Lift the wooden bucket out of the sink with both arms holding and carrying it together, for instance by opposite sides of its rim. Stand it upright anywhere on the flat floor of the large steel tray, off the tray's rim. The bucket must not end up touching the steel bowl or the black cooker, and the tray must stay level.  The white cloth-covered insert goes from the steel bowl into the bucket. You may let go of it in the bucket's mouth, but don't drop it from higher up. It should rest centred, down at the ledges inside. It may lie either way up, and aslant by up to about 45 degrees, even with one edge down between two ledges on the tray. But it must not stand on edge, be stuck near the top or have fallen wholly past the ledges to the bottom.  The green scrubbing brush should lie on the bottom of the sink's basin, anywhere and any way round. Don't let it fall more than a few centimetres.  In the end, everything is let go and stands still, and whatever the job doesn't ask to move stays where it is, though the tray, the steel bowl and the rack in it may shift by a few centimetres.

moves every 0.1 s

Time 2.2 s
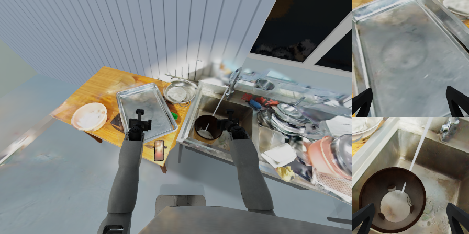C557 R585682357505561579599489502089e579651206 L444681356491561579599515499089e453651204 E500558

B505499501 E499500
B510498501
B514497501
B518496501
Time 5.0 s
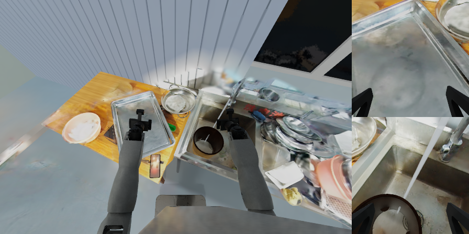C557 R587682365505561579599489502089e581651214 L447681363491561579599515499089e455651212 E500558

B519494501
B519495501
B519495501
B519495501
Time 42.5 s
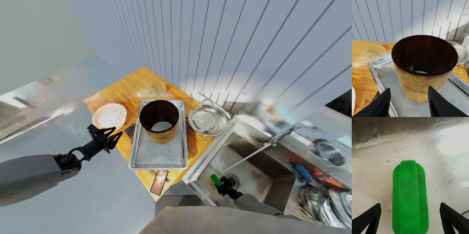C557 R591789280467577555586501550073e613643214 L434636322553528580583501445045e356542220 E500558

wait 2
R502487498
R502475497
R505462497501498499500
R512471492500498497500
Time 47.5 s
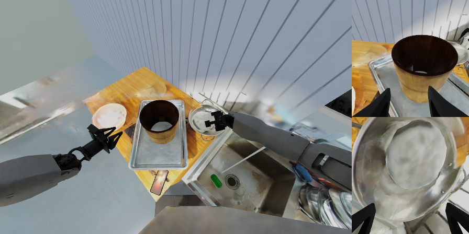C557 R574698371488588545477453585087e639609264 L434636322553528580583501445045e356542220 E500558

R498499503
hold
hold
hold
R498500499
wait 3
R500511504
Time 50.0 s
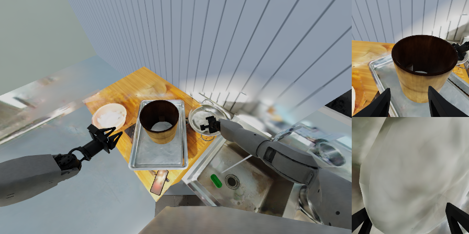C557 R573733385486585551476447581087e610624273 L434636322553528580583501445045e356542220 E500558

R498503504507500502500
R498501506506500502500
R498499508505500502500
R498493506506501502500
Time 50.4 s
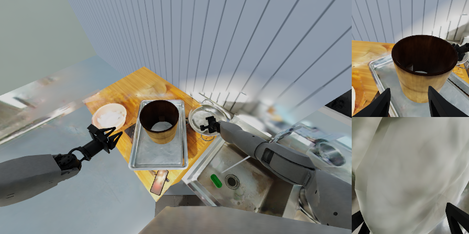C557 R572733387484579559477439576087e608625272 L434636322553528580583501445045e356542220 E500558

R498488503507501502500
R500485500508500503496
R505484499509500503500
R508483500510501502491
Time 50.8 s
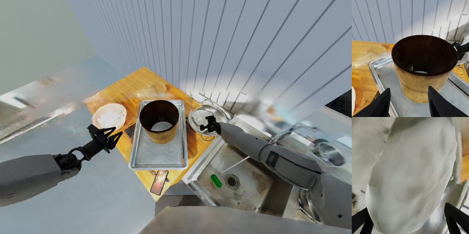C557 R570728388480572566479431569084e612625269 L434636322553528580583501445045e356542220 E500558

R507483501510501502494
R502483503510501503489
R501483504511501504492
R500485507511500503487e501506490
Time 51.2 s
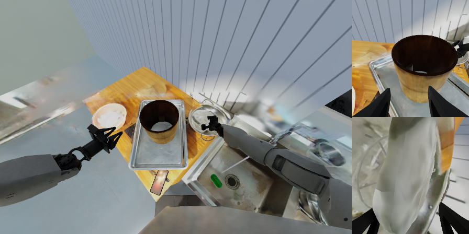C557 R572721390478560577483420557068e617625265 L434636322553528580583501445045e356542220 E500558

R499487507510500503492e498506492
R497490508509501503488
R495492508507500503492
R494496508506500502485
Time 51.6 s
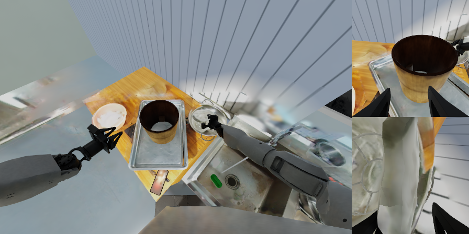C557 R571717393476550583485413548051e615627264 L434636322553528580583501445045e356542220 E500558

R497496509506500502490
R498500507503500501483
R498503504501500501488
R499503502501500501486
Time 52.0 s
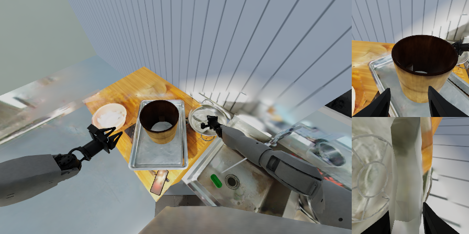C557 R570719394475547585486412545029e612628265 L434636322553528580583501445045e356542220 E500558

R499502502501500501493
R500500502501501500472
R500499502501501500474
R499498501500500500476
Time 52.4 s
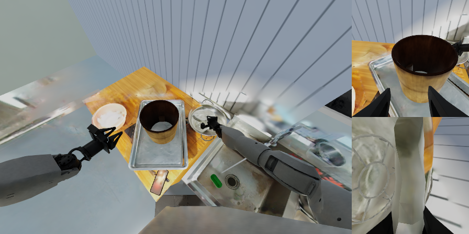C557 R570719394475546585487411544024e611629265 L434636322553528580583501445045e356542220 E500558

R499498501500500500476
R500498501500500500476
R501488501
R501477501
R497459499
R501449498
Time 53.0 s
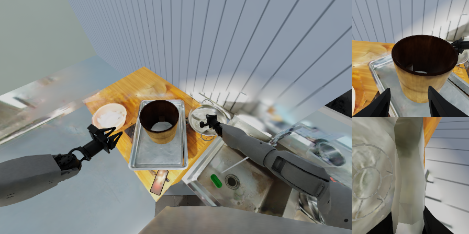C557 R567710393475548584486412546024e618626264 L434636322553528580583501445045e356542220 E500558

R498446492
R494449488
R492460488
R493469491
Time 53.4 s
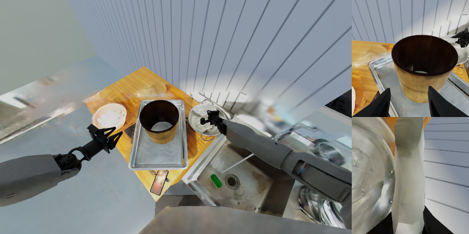C557 R564693389475547585486412545024e629620260 L434636322553528580583501445045e356542220 E500558

R497484495
R500493498
R502497501
R504498501
R503498501
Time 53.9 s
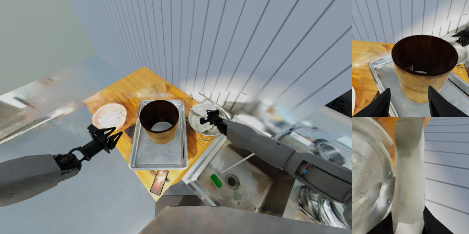C557 R563690388475547585486412545024e631620259 L434636322553528580583501445045e356542220 E500558

R503498501
R501498501
hold
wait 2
R495489498501499500490
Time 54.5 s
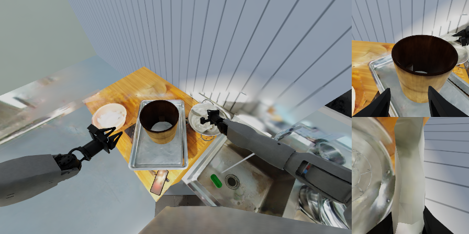C557 R563690388475546585486411544024e632619259 L434636322553528580583501445045e356542220 E500558

R490479496501497500490
R482465493500493501490
R479455494501491500490
R478446495503491500490
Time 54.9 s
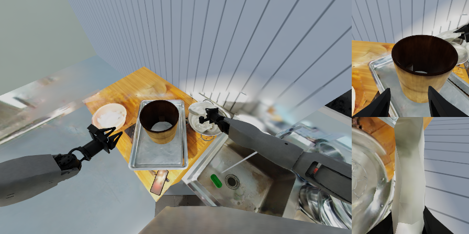C557 R556678385468546583484411543024e636615259 L434636322553528580583501445045e356542220 E500558

R477444495503491500490
R476446493502490500490
R476447493501490500490
R474449492501490500490
